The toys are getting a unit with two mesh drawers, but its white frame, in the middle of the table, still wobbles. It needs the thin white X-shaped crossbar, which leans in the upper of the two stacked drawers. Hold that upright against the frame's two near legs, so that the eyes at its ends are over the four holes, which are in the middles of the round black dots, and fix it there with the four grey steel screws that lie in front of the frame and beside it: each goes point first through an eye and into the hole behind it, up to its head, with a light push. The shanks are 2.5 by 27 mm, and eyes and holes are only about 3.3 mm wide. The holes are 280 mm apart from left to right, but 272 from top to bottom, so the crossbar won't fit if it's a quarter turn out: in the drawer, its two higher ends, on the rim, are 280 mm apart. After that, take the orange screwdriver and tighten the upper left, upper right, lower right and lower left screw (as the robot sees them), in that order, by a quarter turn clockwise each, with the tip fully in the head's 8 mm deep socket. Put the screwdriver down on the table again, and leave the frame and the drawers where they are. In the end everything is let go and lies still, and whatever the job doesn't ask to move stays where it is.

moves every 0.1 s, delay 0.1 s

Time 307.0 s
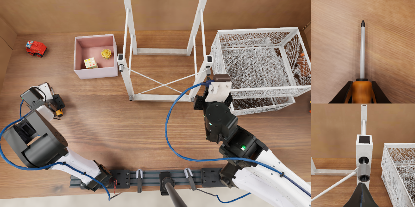C571 R545647325501521598600501499000 L383726334474578557590498544020

L497496504
L497496503
L498496502
L498496502
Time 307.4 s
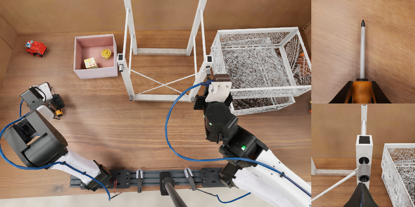C571 R545647325501521598600501499000 L383726334474578557590498543020

L498496502
L498496502
L499497501
L499498500
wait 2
R501499501 L500499500500500500525
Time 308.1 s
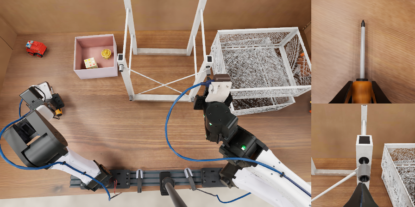C571 R545647325501521598600501499000 L383725335474577558590499543020

R501499502 L500499500500500500525
R501499503 L501492499500500500520
R500499503 L502485497
R500500503 L503471494
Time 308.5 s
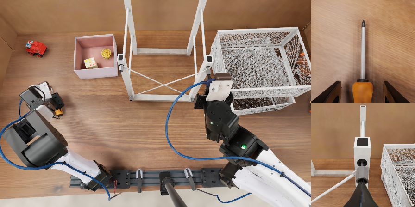C571 R546646326502521598600501498000 L383725335474578557590498543044

R499500503 L503457493
L500461497503500502500
L506461501503501504500
R499500501 L515465500501502503500
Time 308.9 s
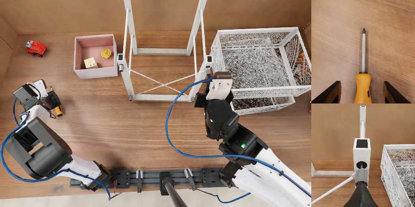C571 R546646326502521598600501498000 L383715333473577558590498544044

L521461500501503504500
L528462506503504507507
R500500502 L534467508503505508507
R500500502 L540477506502505508500
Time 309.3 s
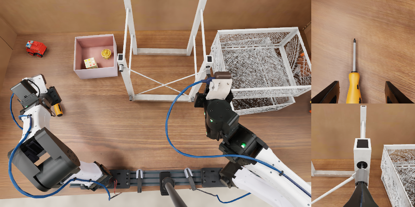C571 R546646327501521598600501498000 L389702335473573563592501539049

L531493498499502504500
L532500495499501504500
L535500495500501505500
L543496497501503506500
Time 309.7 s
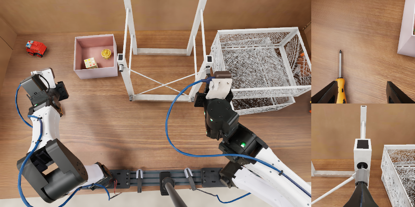C571 R546646327501521598600501498000 L398696338472569567594506534051

L531497496501501504500
L529500494502501504505
L534502493502501505505
L543501493503503505500
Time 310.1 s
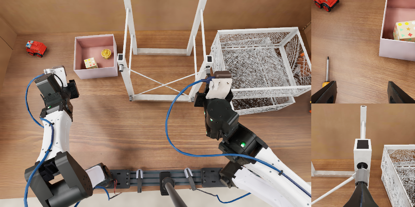C571 R546646327501521598600501498000 L411691340472563573596511527054

L530502492502501504500
L528503490503500503500
L532504489504500503500
L541502488505503504500
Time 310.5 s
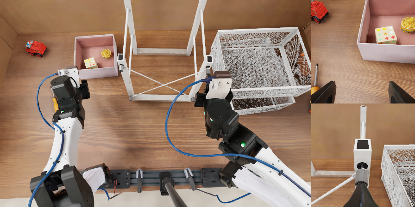C571 R546646327501521598600501498000 L423688340474556579597514522055

L528504489503500503500
L526504487504500502500
L530505486505501502500
L538503484507503502500
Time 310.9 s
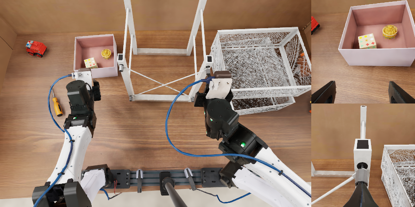C571 R546646327501521598600501498000 L433686340477549584597516517055

L525505486504500501500
L524507484504500500500
L527506482506501500500
L535505480508503499500
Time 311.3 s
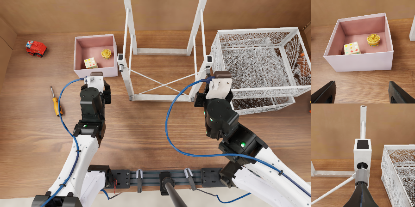C571 R546646327501521598600501498000 L447682337483538591598516511055

L523507483505500499500
L521508482505500498500
L524507479507501497500
L531505476509503496500
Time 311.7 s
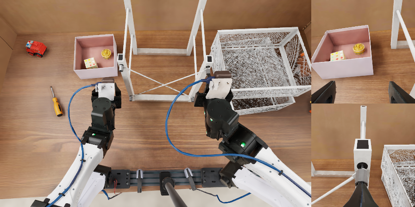C571 R546646327501521598600501498000 L458679333491528596599513506055

L531506475509503494500
L530507475508504493500
L522510479506502494500
L513513498503500495500
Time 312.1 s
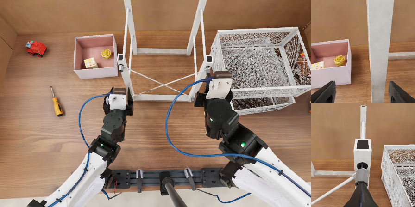C571 R546646327501521598600501498000 L472675327503513599600506497055

L506518513500499497500
L504523519498499498500
L504521516497500499500
L502511513
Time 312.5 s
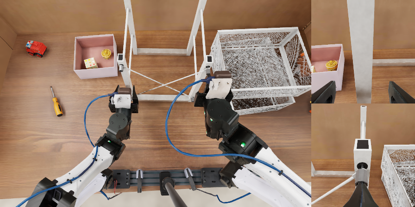C571 R546646327501521598600501498000 L476678331503508600600502497055

L502507513
L501503513
L502503511
L501504507
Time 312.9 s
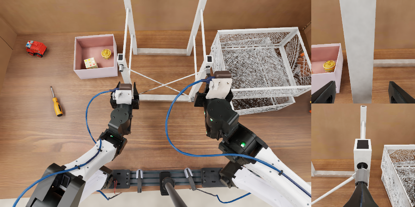C571 R546646327501521598600501498000 L476679336503508600600502497055

L501503507
L501503507
L501503508
L500503507
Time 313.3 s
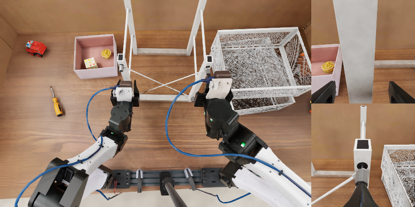C571 R546646327501521598600501498000 L476679338504508600600502496055

L500504504
L500503502
L500503501
L500503500
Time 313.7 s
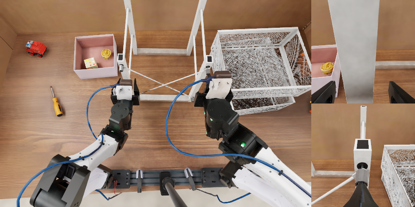C571 R546646327501521598600501498000 L476680339504508600600502496055

L500503500
L500503500
L500503500
L500503500
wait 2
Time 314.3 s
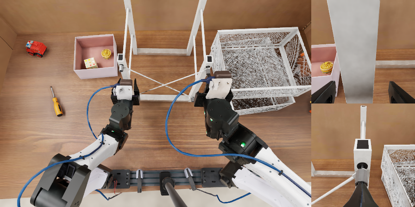C571 R546646327501521598600501498000 L476680340504509600600501496055

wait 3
R500500501
hold
R500501502
hold
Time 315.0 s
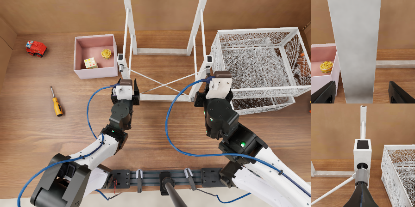C571 R546646327501521598600501498000 L476680340504509600600501496055

hold
hold
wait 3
R500501499 L499500500500500500492
R500501497 L498500500500500500492
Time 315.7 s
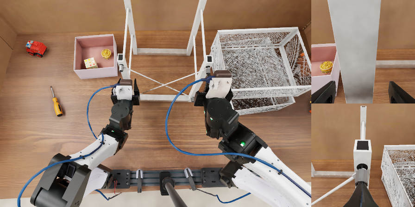C571 R546646328501521598600501498000 L476680340504509600600501496054

R500501492 L499500500500500500482
R500501487 L498500500500500500485
R501500479 L498500500500500500481
R502500473 L498500500500500500488
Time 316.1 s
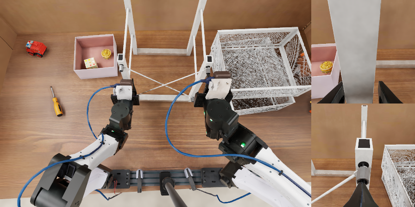C571 R545646326500522598600500500000 L476680340504509600600501496030

R519504477500506501514 L499500500500500500484
R536508483499510502510 L500500499500500500489
R541512488498511502506 L499500499500500500491
R542518493498512502500 L499500499500500500491
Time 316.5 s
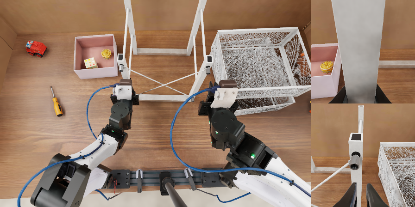C571 R550645319503522598600501497011 L476680340504509600600501496020

R542522498497512501500 L500500499500500500491
R543526500496511500500
R528522499496506500500
R525522497496504500506 L499500499
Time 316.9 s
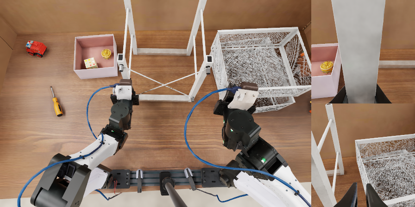C571 R564647319516522596598503483011 L476680340504509600600501496020

R529523496495504500506
R536526495495506499500 L499500498
R522522496495503499500 L499500498
R521523495496502499500 L498500497
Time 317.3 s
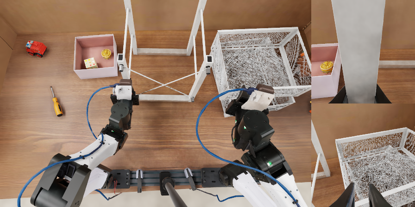C571 R578650318527522594596506471016 L476680340504509600600501496020

R526525493496504499500 L498500496
R534526491496506499500 L498500495
R520519494497503499500 L498500496
R519520492497502499506 L498500496
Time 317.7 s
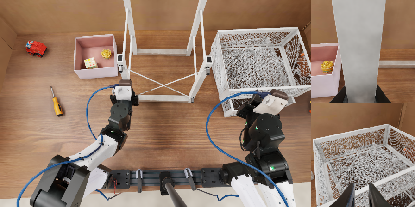C571 R590653315536523590592506462016 L476680339504509599600500496020

R523523489497503499506 L498500496
R531523485498506499500 L498500495
R517520491 L498500495
R515521489498502499500 L498500495
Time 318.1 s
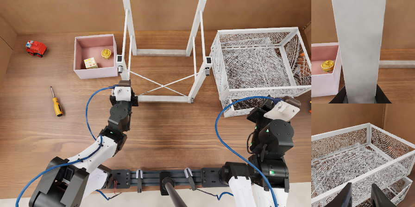C571 R601656310545522586588506452022 L475680338504509599600500496020

R519522485499504499500 L498500495
R525522481499506499500 L498500495
R516520488498503499500 L498500496
R510519491498500499507 L498500497
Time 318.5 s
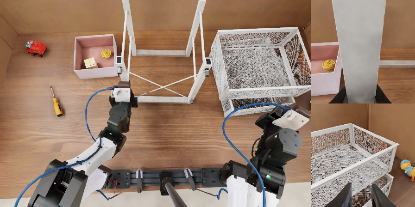C571 R609658305554520582583505444022 L475680337504509599600500496020

R507519491498500499507 L498500497
R508518489498501499500 L499500497
R506517492498500499500 L499500497
R504517494498500500500 L499500497
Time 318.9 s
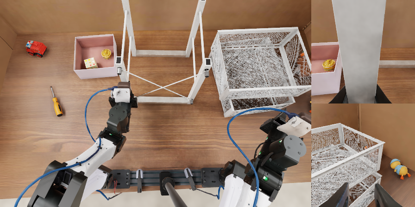C571 R615660300559518579579504439028 L475680337504509599600500496020

R502517496498499500500 L499500498
R502516497498499500500
R503515497498500500500
R503515497499500501500 L499500499
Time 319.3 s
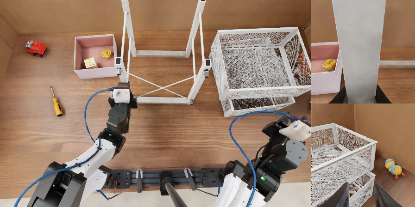C571 R618661297562516577577502437028 L474680336504509600600500496020

R502515497
R500515499 L500500499
R498514501 L500500499
R497514502498498501500
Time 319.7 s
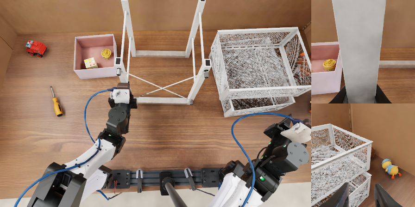C571 R619661295563516576576502436028 L474680336504509600600500496020

R498514502
R498514502
R499514501
R499511501
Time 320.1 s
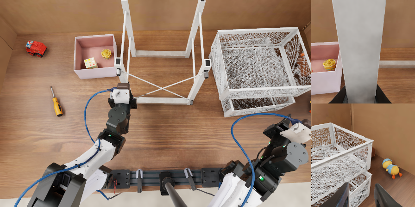C571 R619662295563516576577502436028 L474680336504509600600500496020

R499506501
R499503500
R499502500
hold
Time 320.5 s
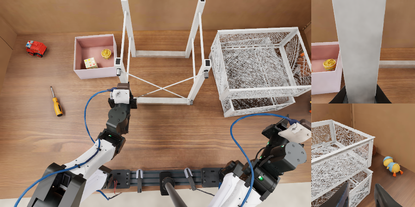C571 R619664296562517576577502436028 L474680336504509600600500496020

R500502500
hold
hold
L500500500500500500534
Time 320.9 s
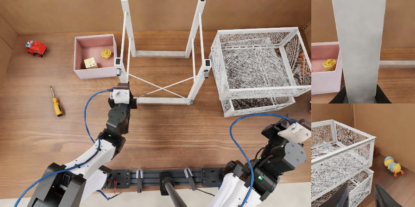C571 R618665296562517577578502437028 L474680336504509600600500496020

L500500500500500500534
L500502500499500501519
L500505501
L500505501
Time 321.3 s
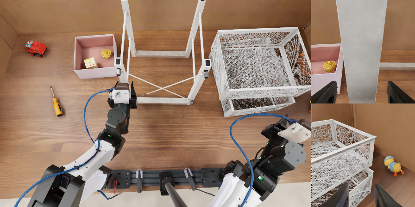C571 R618665296562517577578502437028 L474679336504508600600500496053

L500505501
L501504494
L500504487
L499501480
L499497476
L487493475501494499500
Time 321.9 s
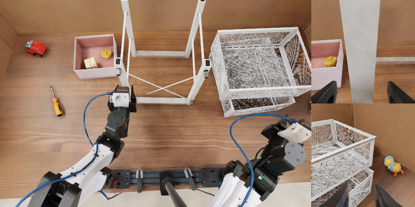C571 R618665296562517577578502437028 L474681332505510599600501495053

L474490474500490499500
L469485477502488499500
L465483480503486498500
L461488481501485498500
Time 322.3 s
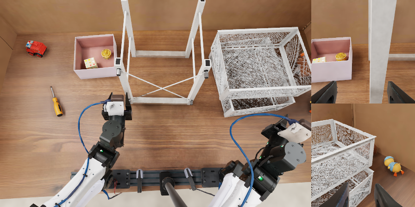C571 R618665296562517577578502437028 L469679324500511599600503500053

L459489482501484498500
L458486483502484497500
L457485483502484497500
L460483484503485496500
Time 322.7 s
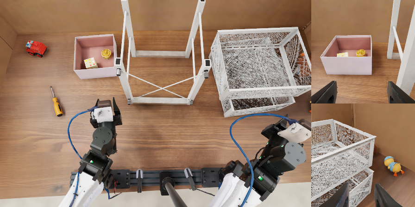C571 R618665296562517577578502437028 L455677316484513598599505515053

L461476483505485496500
L461472483505486496500
L463471483505487496500
L466472482506488496495
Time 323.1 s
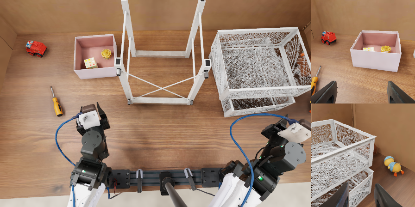C571 R618665296562517577578502437028 L441676310466516593594506533053

L468473482505490496495
L469474482505491497500
L470473482505491497490
L473474483505493498490
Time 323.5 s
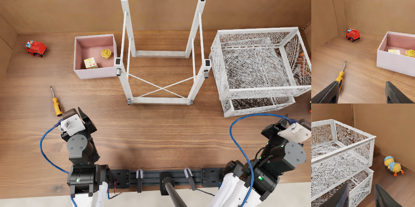C571 R618665296562517577578502437028 L427672303451517585587503550046

L476475485504494499500
L487478491504499500500
L492479494504501501489
L493481494503500501489
